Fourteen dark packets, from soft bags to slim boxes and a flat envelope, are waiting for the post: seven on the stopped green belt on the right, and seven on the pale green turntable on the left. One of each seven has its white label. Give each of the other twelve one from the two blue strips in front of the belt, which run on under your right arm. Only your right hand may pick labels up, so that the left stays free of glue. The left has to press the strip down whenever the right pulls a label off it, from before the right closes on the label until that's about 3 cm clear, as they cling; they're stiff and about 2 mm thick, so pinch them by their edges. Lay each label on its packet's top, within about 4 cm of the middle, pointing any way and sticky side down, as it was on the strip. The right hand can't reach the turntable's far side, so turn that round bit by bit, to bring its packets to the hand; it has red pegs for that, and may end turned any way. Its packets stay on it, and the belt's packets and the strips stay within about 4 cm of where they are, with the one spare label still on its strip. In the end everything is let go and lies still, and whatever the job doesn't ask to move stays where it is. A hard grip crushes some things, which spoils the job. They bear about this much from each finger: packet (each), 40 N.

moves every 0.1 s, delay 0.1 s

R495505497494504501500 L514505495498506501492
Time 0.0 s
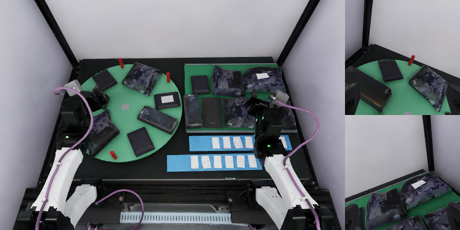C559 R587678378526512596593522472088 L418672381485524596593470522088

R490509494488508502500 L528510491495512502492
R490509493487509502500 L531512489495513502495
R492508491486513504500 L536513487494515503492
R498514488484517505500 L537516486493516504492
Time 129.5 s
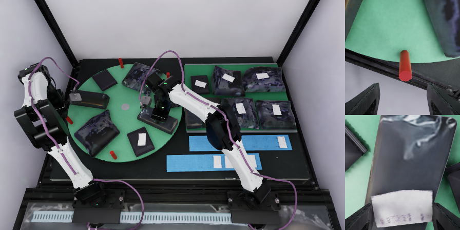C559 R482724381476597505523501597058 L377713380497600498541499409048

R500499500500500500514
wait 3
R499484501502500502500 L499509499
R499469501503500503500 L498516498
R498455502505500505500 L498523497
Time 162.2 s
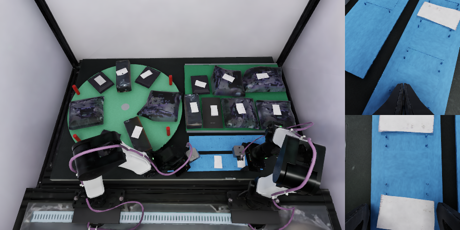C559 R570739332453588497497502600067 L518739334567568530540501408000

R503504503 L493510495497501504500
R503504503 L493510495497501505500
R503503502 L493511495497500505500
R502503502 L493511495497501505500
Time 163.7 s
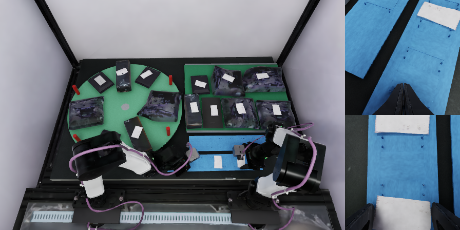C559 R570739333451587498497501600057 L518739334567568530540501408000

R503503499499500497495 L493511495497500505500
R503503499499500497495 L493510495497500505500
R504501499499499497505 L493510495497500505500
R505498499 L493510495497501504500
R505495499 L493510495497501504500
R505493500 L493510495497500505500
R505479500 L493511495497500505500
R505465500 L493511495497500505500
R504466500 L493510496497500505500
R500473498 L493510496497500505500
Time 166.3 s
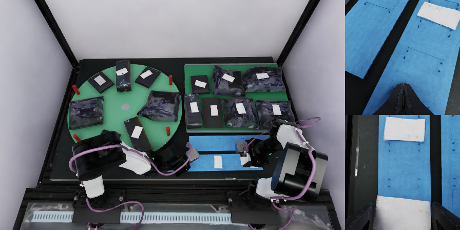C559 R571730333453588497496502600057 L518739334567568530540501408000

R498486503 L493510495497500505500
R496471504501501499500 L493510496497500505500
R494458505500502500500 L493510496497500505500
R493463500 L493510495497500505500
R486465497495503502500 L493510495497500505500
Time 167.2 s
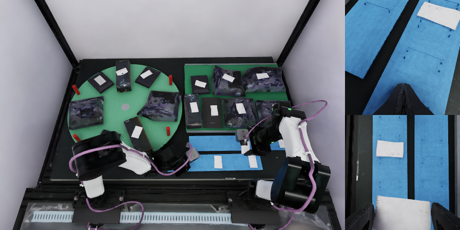C559 R569713339455589502497496600057 L518739334567568530540501408000

R462483517494509502500 L495500496497500505500
R471489515494509501500 L495500496497500505500
R472495521496510501500 L494493496497500504500
R471500527497511501500 L494487496497500503500
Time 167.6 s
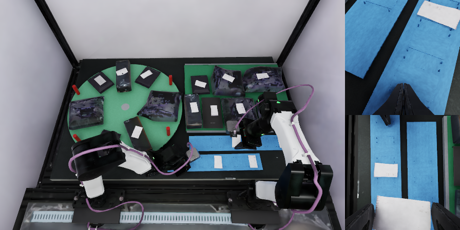C559 R558705343454589501500499600057 L518739333566569529540501408000

R465501531499510501500 L494481496498500503500
R464500534500509500500 L496467499499500502514
R467500535501510500500 L501453502500499499505
R469500535502510500500 L506438505502499497500
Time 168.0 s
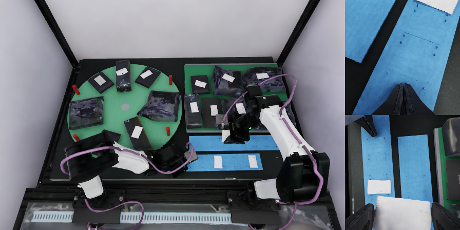C559 R548705349454589500505503600057 L514739330560576525538500408005

R479501527502508499500 L513440508504498493500
R478501527502508499500 L513436510504498492520
R475501530502508498500 L508437509503497494520
R468501534503508498500 L505431509503497495513
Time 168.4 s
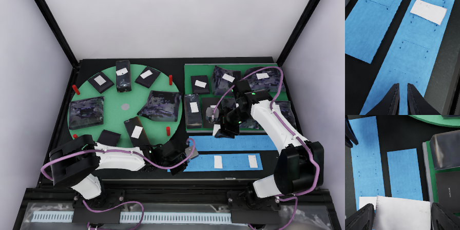C559 R540705355453588501510504599057 L513729330558578523538499407013

R476502529503507498500 L508435511504497493500
R477502529504507498500 L501436512504496494522
R477501530504508498500 L492441511502495497522
R472501533504508498500 L486438513502494499514
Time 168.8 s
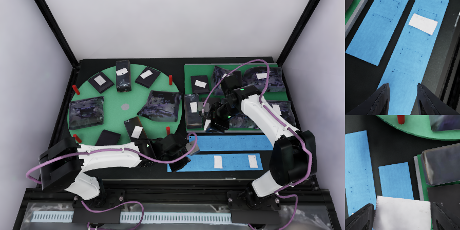C559 R533706361453588503514504599057 L512718330556580522538499407034

R466502535504507498500 L478440517502493498507
R464502538504508498500 L470448518502493498507
R462501540504509498500 L461461518502494500500
R470501533504508498500 L470468515502496499500
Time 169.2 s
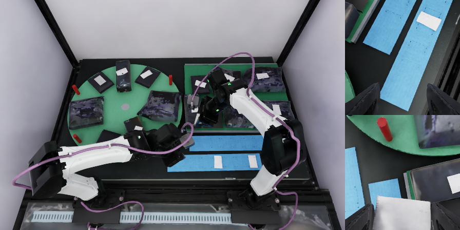C559 R523706369453588504517504598057 L504708332551583523542499409048

R470501532504508498500 L472470514503497498500
R470501533504509498500 L471472514503497498500
R463500537504509499500 L466472517503496498500
R469501531504508499500 L473472515504497496500
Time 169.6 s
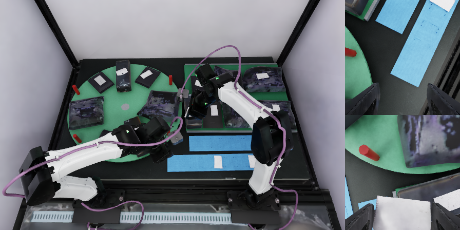C559 R513706377454589507521504598057 L492707334544587521546498411048

R470502530503508499500 L471475514504498497500
R470502531503508498500 L468478513504498498500
R464501535504508498500 L461480515503497500500
R473504524503507498500 L471481512504498499500
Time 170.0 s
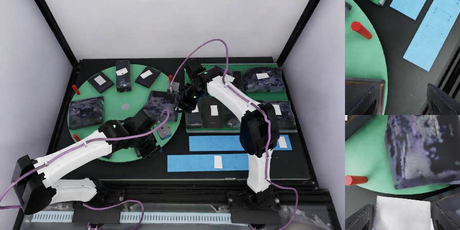C559 R504706386454588510526503597057 L481705337540589520549497413048

R476509519501507497500 L471483511504499500500
R477511519501507497500 L469483511504500500500
R471510528502507498500 L460482515504498501500
R477511521502506498500 L471481513505499499500
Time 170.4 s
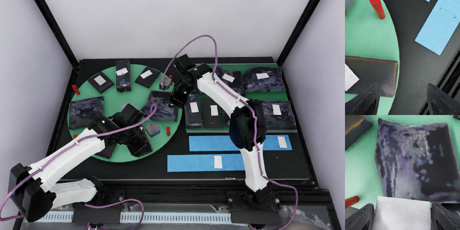C559 R496707392454588512529502596057 L470705339535592517552496415048

R479517517501506497500 L472481512505500500500
R480520516501506497500 L470480513505501500500
R474521522503507498500 L461479517506499501500
R478519517503506498500 L471479516507500500500
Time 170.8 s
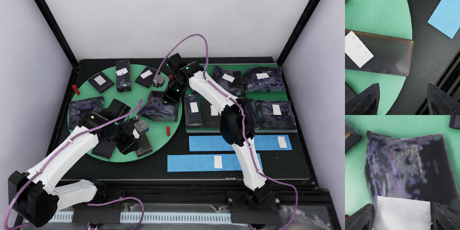C559 R490710396455588512532503595057 L461705340531594514554495416048

R487517510502505497500 L472480514507501501500
R493512507503504498500 L470481514506502502500
R495509508504503499500 L460481518505500503500
R495508508504503499500 L470483516506500502500
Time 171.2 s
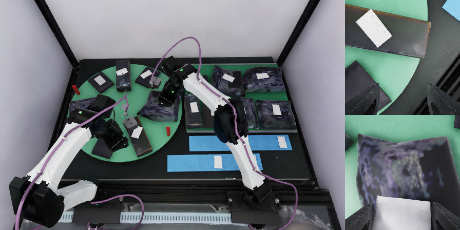C559 R486716399457589512534504594057 L450704342528595513557494418048

R495510508504503499500 L470484514506501503500
R496513507503503498500 L468485513505502503500
R496515507503503498500 L458484517505500505500
R496514507503503498500 L467485516506500504500
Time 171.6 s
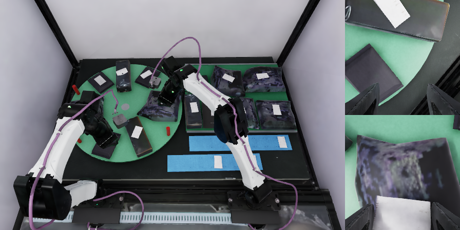C559 R486716399456589512534504594057 L439704344525596510559493419048

R496515507503503498500 L467485514506501505500
R496514507503503498500 L463485514505501506500
R496515506503503498500 L452485517504499508500
R496514506503503498500 L461486515505500508500
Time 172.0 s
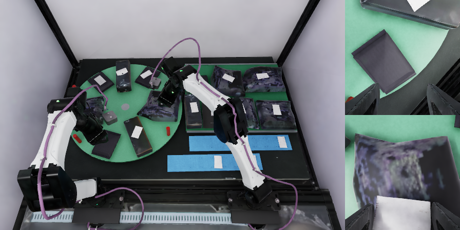C559 R486718399456589512534504594057 L428703347523597508561492421048

R496513506503503498500 L462488513504501509500
R496511507503503499500 L459487512503501509500
R496511507503503499500 L449487515502498510500
R496511506503503498500 L458488513503499509500
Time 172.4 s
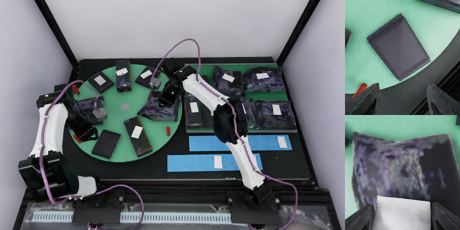C559 R486719399457589512534504594057 L419703349520598506562492422048

R496511506503503498500 L460493511503500510500
R496509505503502498500 L459496510502500510500
R496506503 L452499512502498511500
R497502502 L458497512503498511500
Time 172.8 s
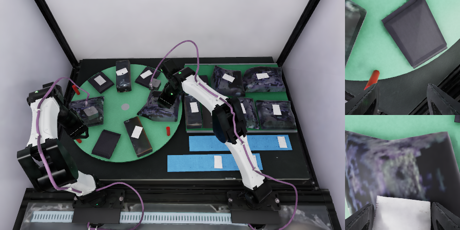C559 R486721400458590514536502593057 L409704352516599503564492423048

R498499501 L466501511504499511500
L473501512505500511500
L475504512505499510500
L476506510504498509500
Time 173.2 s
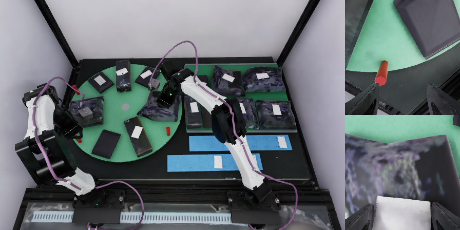C559 R485722401459590516536500593057 L401708353512599499565492424048

L478506508504498508500
L480504506504498508500
L482503506504498508500
L483502506504498507500
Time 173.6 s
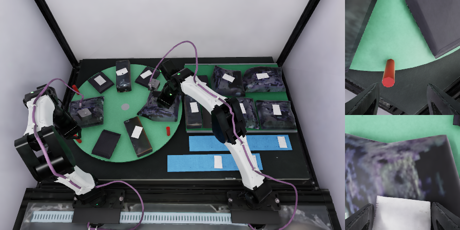C559 R485722401459590516536500593057 L398712354510600499566493425048

L483503506503498507500
L483503505503498507500
L484500505503498507500
L486497504504498506500
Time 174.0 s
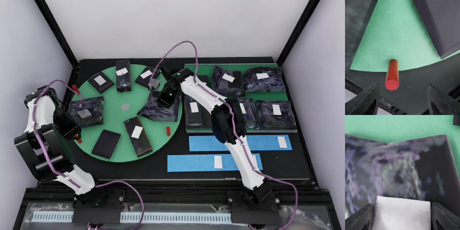C559 R485722401459590516536500593057 L396714354508600498566493425048

L487494504504499506500
L487494504504499506500
L488494504504499506500
L488494504504498506500
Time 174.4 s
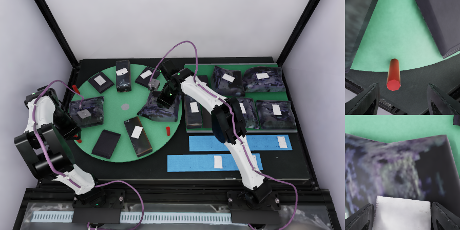C559 R485722401459590516536500593057 L396715355508600498566494425048

L490494503504498505500
L493494502503499504500
L496494502503499503500
L499494501
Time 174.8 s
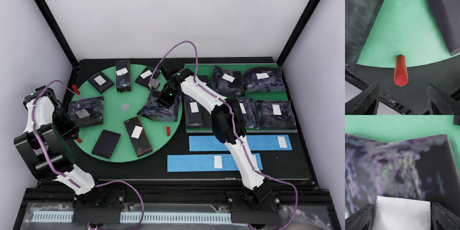C559 R485722401459590516536500593057 L393715355504600500567497426048

L500496501
hold
hold
hold
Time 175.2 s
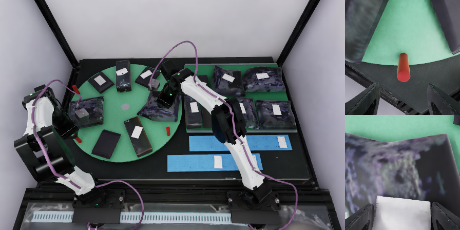C559 R485722401459590516536500593057 L393713355502600502567500426048

hold
R500499500500500501518
R500499500500500501518
R500499501500500500515
R502500503
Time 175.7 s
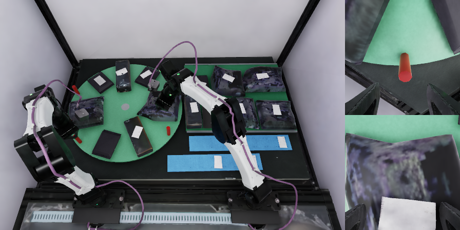C559 R484722400458590514536502593073 L393713355502600502567500426048

R502499503
R502499503
R501484503502501501500 L500508500
R501469502504500503500 L500515500
R500454502506500504500 L500522500
R499455502506500504500 L500518501
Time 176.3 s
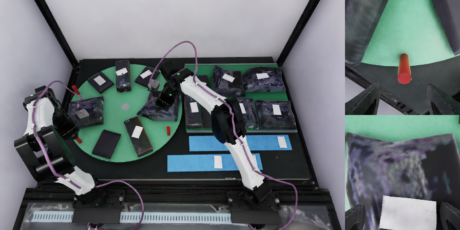C559 R484722399459590514536502593074 L393715355502600502567500426048

R505447495507499505494 L499518503
R513443487507498505494 L498518504
R517448483506498505500 L499519502
R522457478505497505500 L499516502500501499486
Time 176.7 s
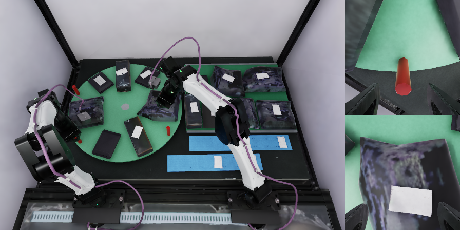C559 R486713397457589516535500594069 L393720355502600502567500426048

R526470475504496504500 L499512502500501500486
R530481471503494504500 L498509503500501500491
R520483483504495505500 L499508502
R518481485505494507500 L500507501499500499477
